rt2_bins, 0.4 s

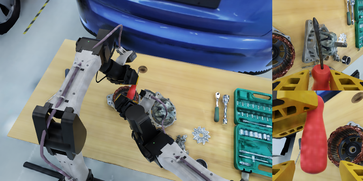R 326 146 196, 74 54 -40, 11 -69 -71, 54. L 395 145 223, 16 -61 -77, -16 -79 59, 24. Camera 47 37 824, 46 12 -88, 26 -97 0

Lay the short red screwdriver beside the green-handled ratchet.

0 128 128 128 129 128 129 107 128 128 128 128 128 128 255
